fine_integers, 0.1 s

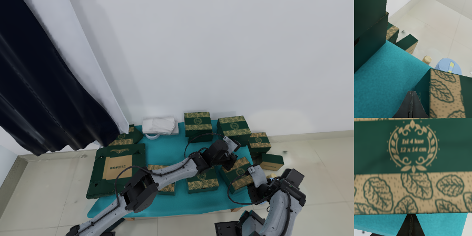R 151 -370 68, 44 16 -88, 30 -95 -3, 0. L 298 -349 66, 25 -84 -48, -86 -42 29, 0. Camera -46 -63 833, 62 -2 -78, -7 -100 -3
15094,-37039,6807,-29230,-4354,-7272,0,29761,-34946,6574,19684,-10067,9049,0

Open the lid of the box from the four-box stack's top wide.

15556,-37237,8218,-29210,-4407,-7699,0,29393,-35057,6249,19671,-10228,8813,0
